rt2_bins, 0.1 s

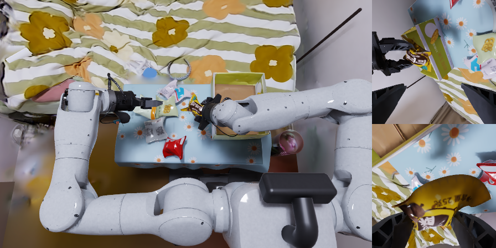R 344 152 238, 36 37 -86, -86 50 -14, 48. L 357 326 296, 20 -79 -58, 37 61 -70, 78. Camera 80 203 1061, 24 0 -97, 1 -100 0

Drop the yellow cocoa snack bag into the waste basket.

0 130 113 140 124 126 136 114 128 128 128 128 128 128 1
